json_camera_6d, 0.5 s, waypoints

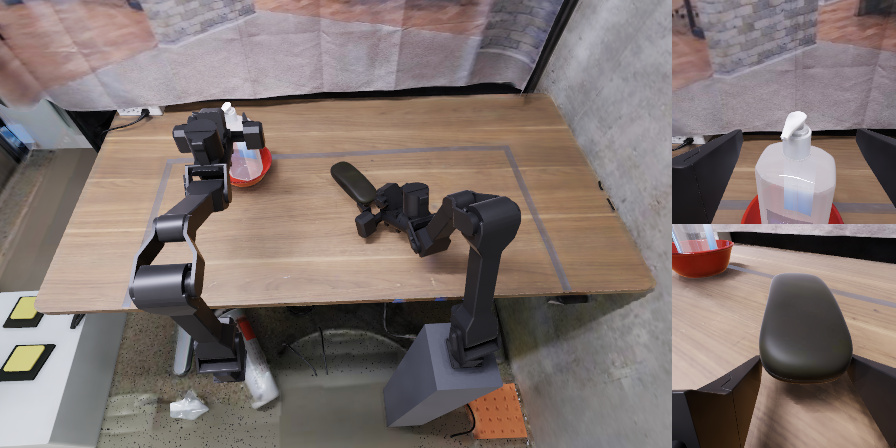R 88 -63 1001, -58 -40 71, 78 -52 35, 59. L -257 -243 853, -8 -78 62, 100 -6 5, 86. Camera 834, 0 -55 -84
{"right": {"position": [0.088, -0.063, 1.001], "rotation": [-0.229, -0.757, -0.612, 0.780, -0.519, 0.350], "gripper": 0.059}, "left": {"position": [-0.257, -0.243, 0.853], "rotation": [0.000, -0.620, -0.785, 0.997, -0.063, 0.049], "gripper": 0.086}}

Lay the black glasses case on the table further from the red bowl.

{"right": {"position": [0.128, -0.046, 0.990], "rotation": [-0.218, -0.767, -0.603, 0.816, -0.482, 0.318], "gripper": 0.044}, "left": {"position": [-0.257, -0.243, 0.853], "rotation": [-0.004, -0.624, -0.781, 0.998, -0.054, 0.038], "gripper": 0.086}}
